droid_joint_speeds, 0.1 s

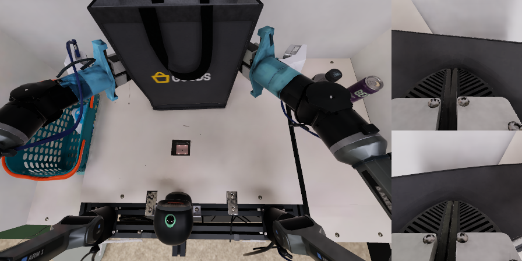R joints 9 86 -61 79 17 5, 456 -131 239, 82 43 -38, -33 -19 -92, 0. L joints -1 90 -60 -85 35 13, 447 150 208, 72 -57 -40, 30 -26 92, 0. Camera 140 -26 583, 28 1 -96, 1 -100 -1

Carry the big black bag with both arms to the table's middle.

[-0.21, -0.11, -0.02, -0.37, 0.00, 0.42, 1.00, 0.26, -0.06, -0.04, 0.11, 0.02, -0.14, 1.00]
